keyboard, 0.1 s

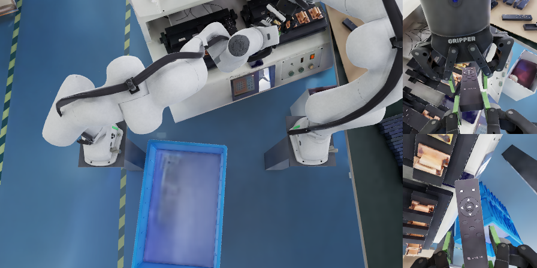R 299 1082 710, -25 92 -30, 77 0 -64, 58. L 274 1046 676, 47 68 56, 77 -1 -63, 35. Camera 1258, -1 97 23, 100 1 0

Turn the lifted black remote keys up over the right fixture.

R> x40 L> d1 s1 x35
